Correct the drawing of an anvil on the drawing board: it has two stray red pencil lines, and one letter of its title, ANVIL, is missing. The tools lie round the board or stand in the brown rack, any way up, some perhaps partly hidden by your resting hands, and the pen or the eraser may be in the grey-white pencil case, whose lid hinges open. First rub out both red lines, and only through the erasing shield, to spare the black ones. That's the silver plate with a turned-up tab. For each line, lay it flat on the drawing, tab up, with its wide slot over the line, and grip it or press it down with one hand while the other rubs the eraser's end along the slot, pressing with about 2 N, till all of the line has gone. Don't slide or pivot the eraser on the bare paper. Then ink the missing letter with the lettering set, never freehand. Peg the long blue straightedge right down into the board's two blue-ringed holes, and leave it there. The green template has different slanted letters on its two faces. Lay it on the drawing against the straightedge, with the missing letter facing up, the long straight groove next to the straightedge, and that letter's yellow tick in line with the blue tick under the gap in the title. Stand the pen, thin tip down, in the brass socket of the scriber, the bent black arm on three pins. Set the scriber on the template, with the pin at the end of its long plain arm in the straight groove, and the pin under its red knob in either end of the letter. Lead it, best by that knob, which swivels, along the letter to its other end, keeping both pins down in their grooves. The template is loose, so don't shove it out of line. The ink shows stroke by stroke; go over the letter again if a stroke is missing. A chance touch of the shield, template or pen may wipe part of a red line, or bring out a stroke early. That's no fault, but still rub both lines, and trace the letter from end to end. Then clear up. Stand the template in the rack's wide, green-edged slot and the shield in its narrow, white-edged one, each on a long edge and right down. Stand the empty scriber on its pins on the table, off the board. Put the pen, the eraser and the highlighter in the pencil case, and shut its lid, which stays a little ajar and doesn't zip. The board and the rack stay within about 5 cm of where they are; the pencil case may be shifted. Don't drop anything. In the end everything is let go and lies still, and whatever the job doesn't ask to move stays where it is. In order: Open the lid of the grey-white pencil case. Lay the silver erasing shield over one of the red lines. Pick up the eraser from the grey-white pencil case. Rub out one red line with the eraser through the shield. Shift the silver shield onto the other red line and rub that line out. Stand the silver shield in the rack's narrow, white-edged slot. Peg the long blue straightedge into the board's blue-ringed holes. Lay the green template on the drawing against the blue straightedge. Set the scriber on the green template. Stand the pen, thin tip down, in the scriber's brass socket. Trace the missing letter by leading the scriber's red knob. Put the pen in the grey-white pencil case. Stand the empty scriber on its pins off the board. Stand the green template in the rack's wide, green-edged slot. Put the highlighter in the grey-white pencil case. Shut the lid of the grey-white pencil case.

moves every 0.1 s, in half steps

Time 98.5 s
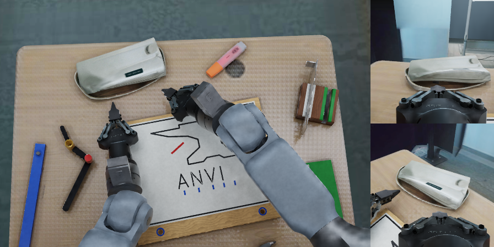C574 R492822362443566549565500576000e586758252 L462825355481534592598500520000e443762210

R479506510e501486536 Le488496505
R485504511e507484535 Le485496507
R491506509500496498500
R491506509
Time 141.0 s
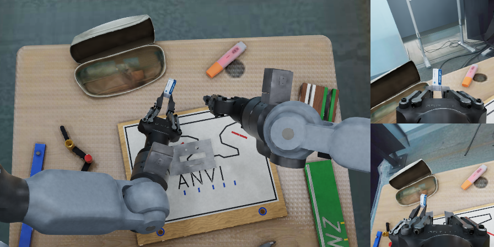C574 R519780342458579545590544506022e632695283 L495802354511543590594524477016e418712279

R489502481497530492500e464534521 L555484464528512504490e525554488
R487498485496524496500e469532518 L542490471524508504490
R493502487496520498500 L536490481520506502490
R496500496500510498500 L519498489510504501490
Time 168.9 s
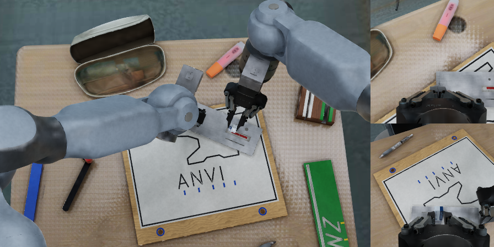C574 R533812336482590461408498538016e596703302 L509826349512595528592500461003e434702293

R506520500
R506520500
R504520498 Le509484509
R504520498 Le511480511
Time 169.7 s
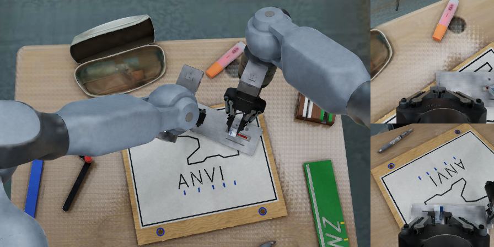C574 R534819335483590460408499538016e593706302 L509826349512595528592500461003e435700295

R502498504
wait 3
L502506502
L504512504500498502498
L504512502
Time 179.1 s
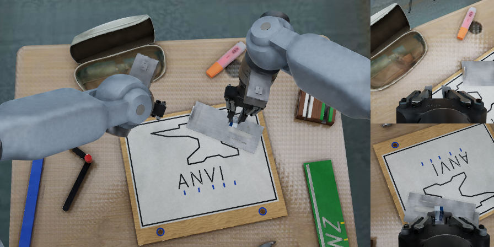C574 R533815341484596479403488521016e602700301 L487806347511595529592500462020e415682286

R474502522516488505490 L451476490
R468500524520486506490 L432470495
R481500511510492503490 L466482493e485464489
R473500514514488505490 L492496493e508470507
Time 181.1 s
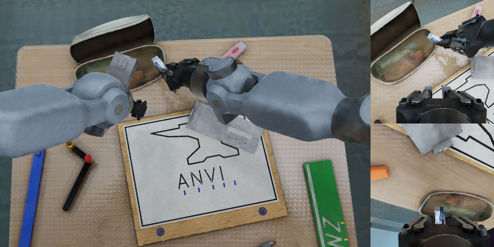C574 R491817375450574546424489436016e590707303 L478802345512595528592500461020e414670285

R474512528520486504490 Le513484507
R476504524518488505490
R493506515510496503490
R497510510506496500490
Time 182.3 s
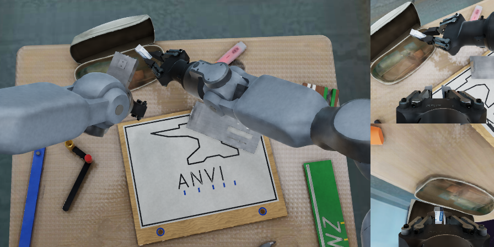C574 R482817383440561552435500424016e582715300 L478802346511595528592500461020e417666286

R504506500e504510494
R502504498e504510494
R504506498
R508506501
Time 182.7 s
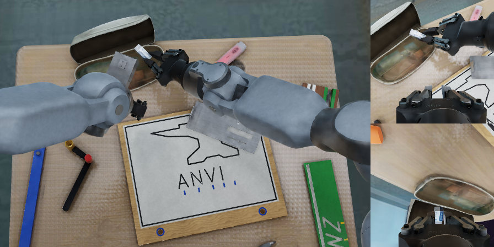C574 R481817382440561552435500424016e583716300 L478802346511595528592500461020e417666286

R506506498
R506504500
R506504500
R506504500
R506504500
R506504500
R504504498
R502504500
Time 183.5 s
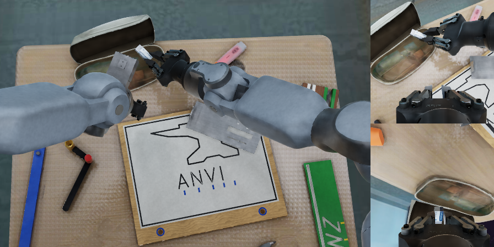C574 R482818382440561552435500424016e583716300 L478802346511595528592500461020e417666286

hold
hold
hold
hold
R500518498
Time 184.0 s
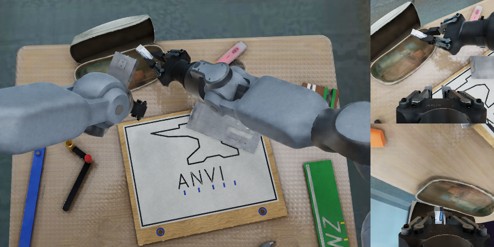C574 R482818383440561552434500424016e583716300 L478802346511595528592500461020e417666286

R500532498
R502536498498502498490
R504528502
R502518502
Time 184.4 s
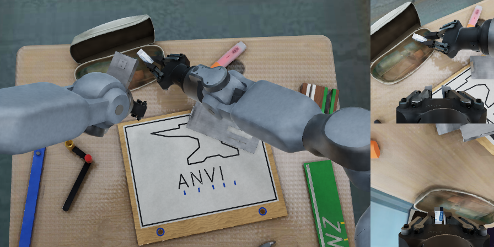C574 R482824382441562552434500425016e579720298 L478802346511595528592500461020e417666286

R502518500
R500516500e495522488
R500516500e495522488
R502516500
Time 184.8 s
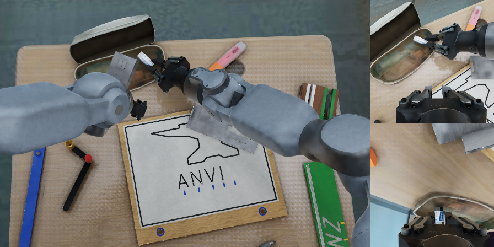C574 R482827382441562552434500425016e578723296 L478802346511595528592500461020e417666286

R502514502
R498508502
hold
hold
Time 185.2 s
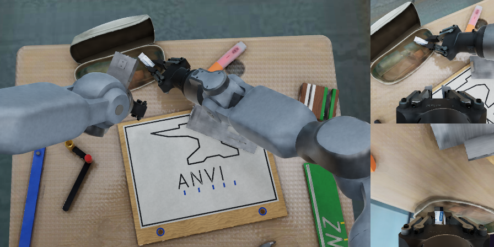C574 R483829382441562552434500425016e577724296 L478802346511595528592500461020e417666286

hold
hold
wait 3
R500500500500500500514
R500500500500500500511
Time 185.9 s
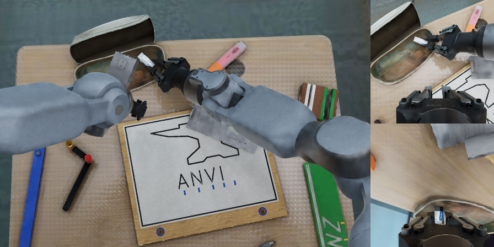C574 R482829382441562552434500425021e577724296 L478802346511595528592500461020e417666286

R500500500500500500508
hold
hold
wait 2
R513482491
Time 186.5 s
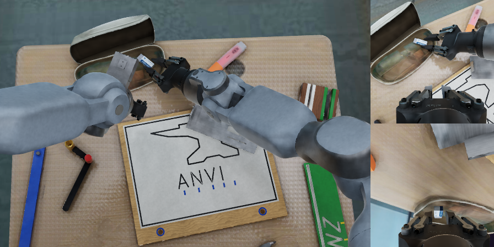C574 R483829382441562552434500425026e578724296 L478802346511595528592500461020e417666286

R524466482
R528456478
R520454472
R508472479
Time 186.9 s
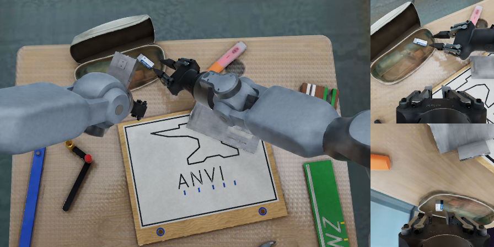C574 R488822379441562552433500425026e588719297 L478802346511595528592500461020e417666286

R499488490
R498498498
hold
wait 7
R526486500 L528512502
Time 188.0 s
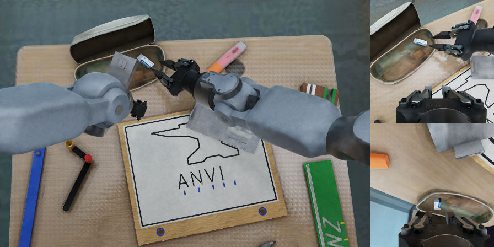C574 R489820377441562552434500425026e591717297 L478803346511595528592500462020e418667287

R550472502 L554524502
R562466505 L568528501
R554466500 L564528505
R552468496 L566528507
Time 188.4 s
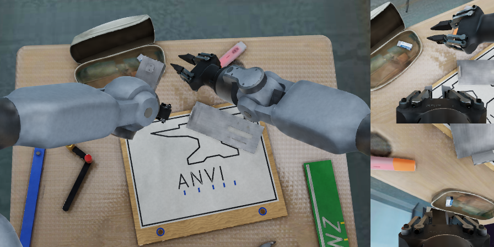C574 R501814379441562552434500425026e602711297 L492808346511595528592500461020e427672293

R556468498 L564528505e534548521
R556466498 L564528505e533552517
R554466498 L564530505
R548470500 L560526505
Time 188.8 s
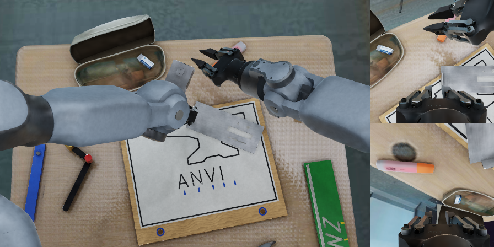C574 R513807379441562552434500425026e612706295 L505814346512595528592500461020e434680297

R530480498 L536518505
R526484498e527494486 L512508505
R526484496e527496484 L500502506
R526484500 Le492512495
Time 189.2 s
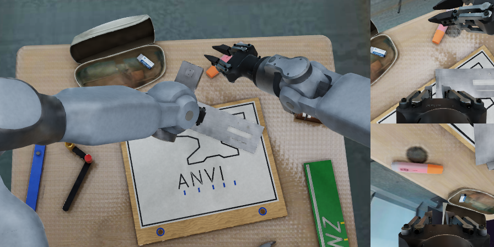C574 R520804380441562552434500425026e618703292 L508815347511595528592500461020e438683298

R516490495 Le490512495
R512488499
R512490499
R512490499
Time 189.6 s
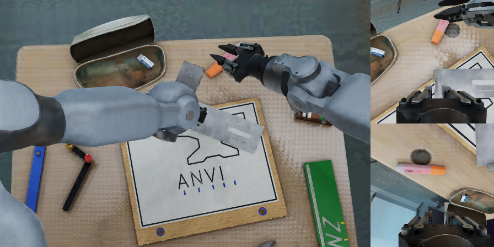C574 R523802380441562552434500425026e620702291 L509815347512595528592500461020e437684298

R510490499
R512492501
R510494499
R504496498
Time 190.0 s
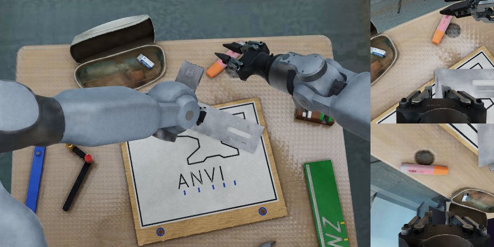C574 R525801380441562552434500425026e622701290 L508815347511595528592500461020e437684298

hold
hold
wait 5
L502518504
L501534508502498500500
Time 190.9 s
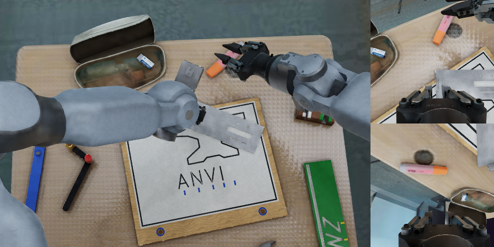C574 R525801379441562552434500425026e622701290 L508816348511595528592500461020e437685298

L504538506
L504532504
L504524506e502530496
L502520504e498530494
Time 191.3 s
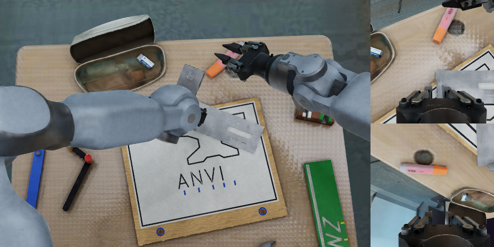C574 R525801379441562552434500425026e622701290 L509823349511595529592501462020e439691298

L502516502
L500510504
L504510502
L508512501
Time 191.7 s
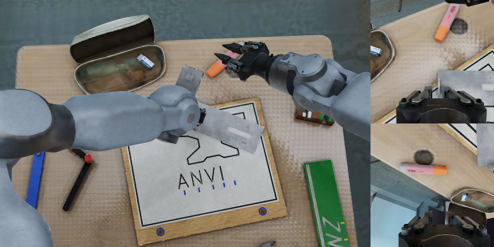C574 R525801379441562552434500425026e622701290 L508825350511595529593501463020e439694298

L506514500
L504510502e498518496
L502506500500498500480e496514496
L502502500500498500480
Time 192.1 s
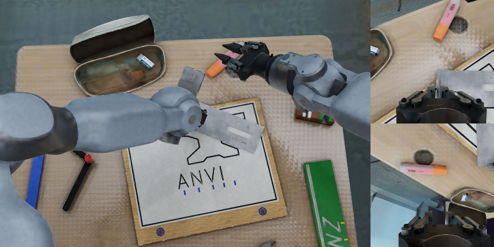C574 R525801379441562552434500425026e622701290 L509827350511595529593501463007e439696297

L502498500500500500489
hold
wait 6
L500480500
L500460500
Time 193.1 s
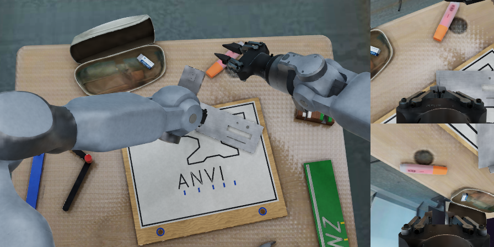C574 R525801379441562552434500425026e622701290 L509825350510595529593501463003e439695297

L500448502
L502448500
L502470498e482490495
L502490500e488504495
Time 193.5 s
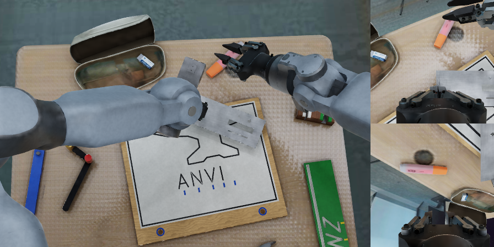C574 R525801379441562552434500425026e622701290 L509817350511595529593501463003e436690297

L500502496
hold
hold
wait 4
R500488476489504511500 L497486508509510493498
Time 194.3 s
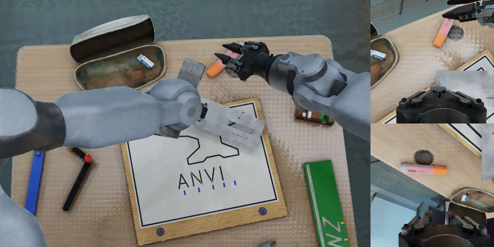C574 R525800379440562551434498425026e623700289 L509817350512594530592500461003e434690296

R500476454478508522500 L493472513519520485498
R498470444476510526500 L485468513521524484498
R495472437476510526500 L493468508519526485498
R493472435476510526500 L493466511521524486498
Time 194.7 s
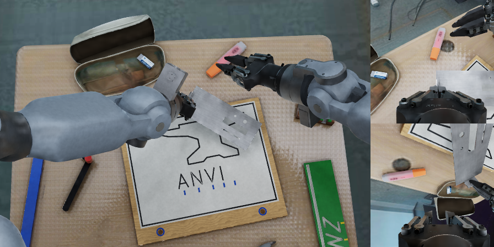C574 R526794368433558546431473433026e631699283 L508810354529586541584498445003e424687291

R495472437476510524500 L493466513521524484498
R493472437474510524500 L489468511519524483498
R493470439474510526500 L489468513521524486498e454500468
R495470439476510526500e534510455 L489466515521524486498e458504469
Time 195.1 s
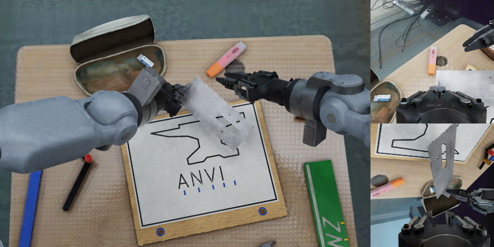C574 R525787357426554542433449446026e638699276 L506803357547575547571499430003e415685285

R497472438476510526500e534510453 L491470511519522483498
R495474439476510524500 L487472517519520485498
R494476449480508521500 L485478515517518489498
R495480461485506517500 L485484513513514491498
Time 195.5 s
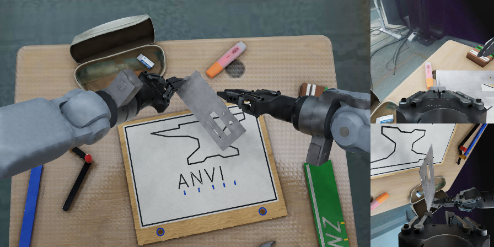C574 R525782347421547539439432460026e643699268 L505796359562563548560502420003e409686281

R498494480491504507500 L487482513513514491498
R499500492 L487482513515516491498
L487484515515514491498
L489494509508506497498
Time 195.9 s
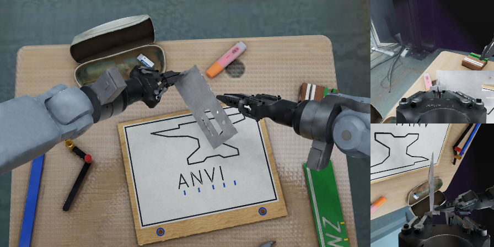C574 R525781345421547539440430462026e644699267 L505792361570554546552506415003e408687279

L489496507504504498498
L496488506506508494498
L491488511508510495498
L489490511508508495498
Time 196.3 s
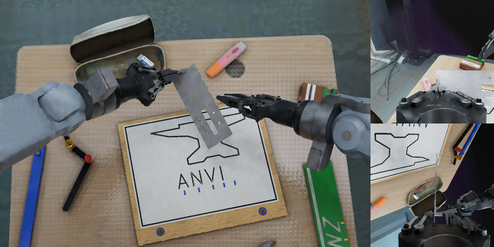C574 R525781345421547539440430462026e644699267 L504790362575549544546509412003e408688279

L491488513510508495498e496516494
L495492508506506496498
L494498506
L498498504
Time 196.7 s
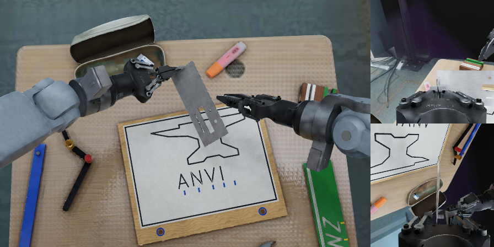C574 R525781345421547539440429462026e644700267 L503789363578546543544511411003e407690278

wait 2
R483510507
R471518512
R469520512500500498500
R481518513
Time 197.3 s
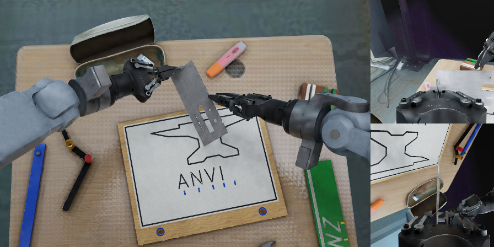C574 R520784346421547539439430462026e641702270 L503789363578546543544511411003e407690278

R481514511
R485512511
R487510509
R489508509
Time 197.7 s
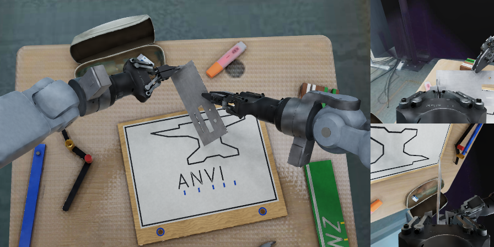C574 R517786348421547539439430462026e639704273 L503789363578546544544511411003e407690278

R489508507
R489508507
R491508507
R494506506500500498474
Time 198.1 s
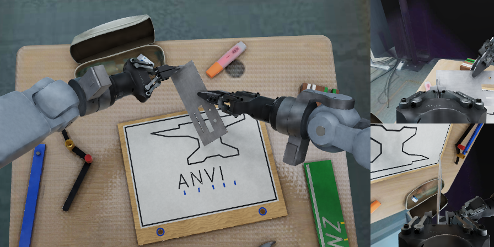C574 R515788349421548539439430462021e637705274 L503789363578546544544511411003e407690278

R498502504500502498474
R498500502500500500484
hold
hold
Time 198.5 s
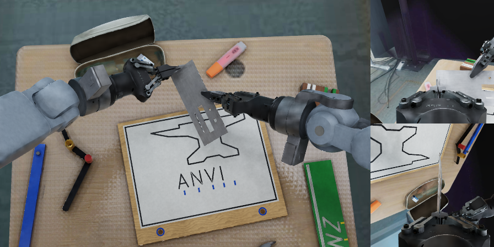C574 R515788349421548539439430463002e637705275 L503789363578545544544511411003e407690278

hold
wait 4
L500500498500500500520
L500500498500500500520
L500500500500500500516
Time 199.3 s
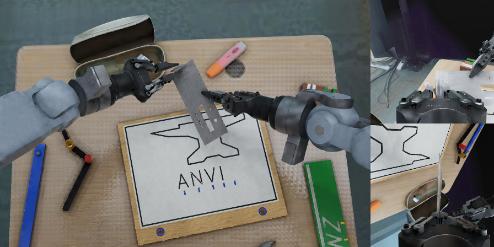C574 R515788349422548539439430463002e637705275 L503789363578546543544511411019e407690278

L498500500500500500505
hold
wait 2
L483492493
L471484486
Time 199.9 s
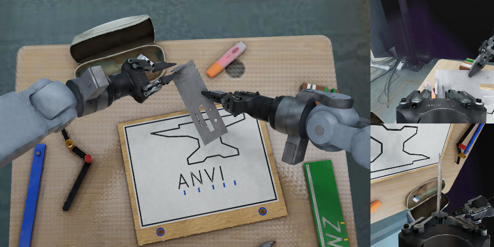C574 R515788349422548539439430463002e637705275 L500788362578546544544511411022e406689277

L469482486
L489488489
L491492491
L489492491
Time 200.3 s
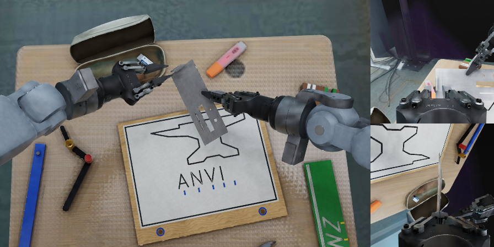C574 R515788349422548539439430463002e637705275 L497785360578546544544511411022e403687274

L485492493
L489492491
L491492491
L491492493
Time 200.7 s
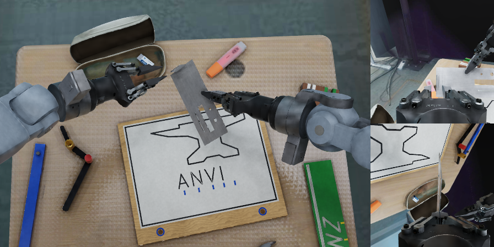C574 R515788349421548539439430463002e637705275 L494784359578545544544511411022e401686272

L491492493
L492496495
L496498496e493506491
Le494506494
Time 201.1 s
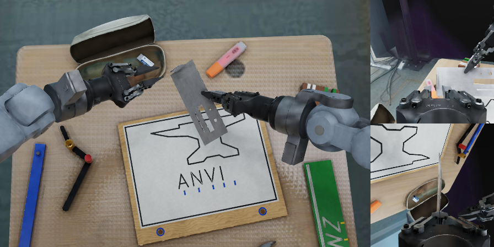C574 R515788349421548539439430463002e637705275 L492783358578546544544511411022e399685270

hold
hold
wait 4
R530506506501508490498 L479512484492492505500
R559514513500518480498 L456522468483484509500
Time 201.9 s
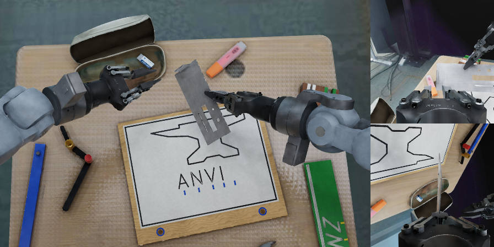C574 R519789350426552542434434465002e638704274 L489785356575550545547508412022e398685268

R559510511499516482498 L458518467485484507500
R556510508499514482498 L463516465485486507500
R565514511500518478498 L457518460481484509500
R557510511499516482498 L458516467485484509500
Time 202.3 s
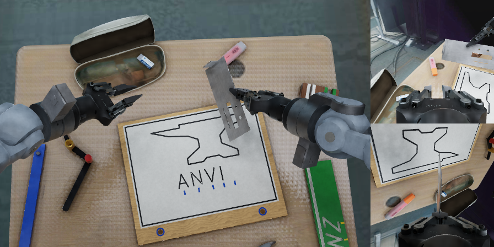C574 R532792353440562550421445474002e641701271 L480789349565560547557501418022e393682260

R554510508499516482498e513500483 L462516467485484509506e477498460
R565514513502520480498e511502483 L457520462481482509506e477500456
R556512508499516484498 L462516467485484507500
R558516507499516482498 L464516467485486507500
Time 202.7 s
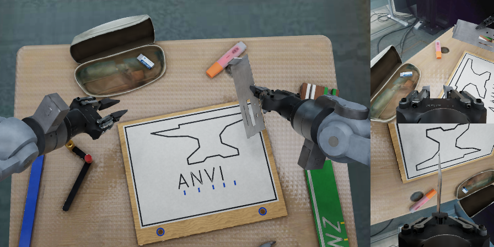C574 R544795355456569557411456485002e643700268 L471794342556569546566496425027e389681253

R567516511500518478498 L455520464483484509500
R558512509500516480498 L458518469485484509500
R557510511499516482498 L460518467485484509505
R565514511500518480498 L455518462483482509505
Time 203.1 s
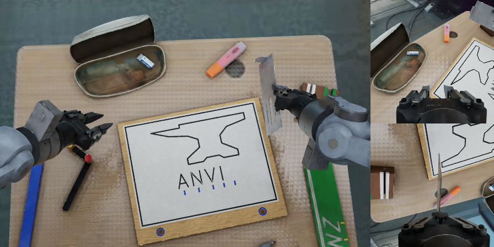C574 R557798357475575561404471496002e643700268 L461798334545578543575493435030e386679248

R559512511499516482498e498512498 L458518467483484509500
R555512512500516480498e496516500 L460518467483486509500
R565518511500518478498 L455520464483484509500e490506471
R557518511499516482498 L456520468485484509500e492508473
